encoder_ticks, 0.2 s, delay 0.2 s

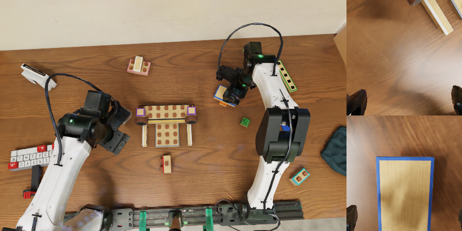R joints -3 125 103 -61 -13 -63, 456 -240 85, 14 22 -97, 87 -50 1, 92. L joints -14 78 70 -69 0 24, 261 194 182, 20 -4 -98, -58 -81 -9, 81. Camera 48 -5 911, 35 0 -94, -4 -100 -1
2011,3469,3225,1358,1895,1331,92,1894,2933,2845,1258,2049,2323,81

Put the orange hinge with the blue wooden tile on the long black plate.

2018,3492,3175,1423,1896,1335,93,1894,2933,2845,1258,2049,2323,81
